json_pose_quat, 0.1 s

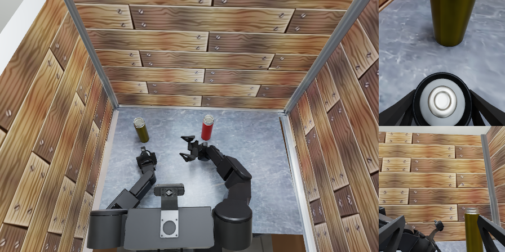R 452 -38 204, 7 80 60, 100 -9 0, 99. L 476 190 28, 76 23 -61, 28 -96 -1, 66. Camera -93 -45 1311, 52 -3 -86, -3 -100 1
{"right": {"position": [0.452, -0.038, 0.204], "rotation": [0.604, -0.331, -0.303, -0.658], "gripper": 0.099}, "left": {"position": [0.476, 0.190, 0.028], "rotation": [0.065, -0.888, -0.125, -0.437], "gripper": 0.066}}

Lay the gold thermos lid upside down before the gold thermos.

{"right": {"position": [0.451, -0.035, 0.205], "rotation": [0.604, -0.330, -0.305, -0.658], "gripper": 0.100}, "left": {"position": [0.476, 0.191, 0.025], "rotation": [0.064, -0.889, -0.133, -0.434], "gripper": 0.032}}
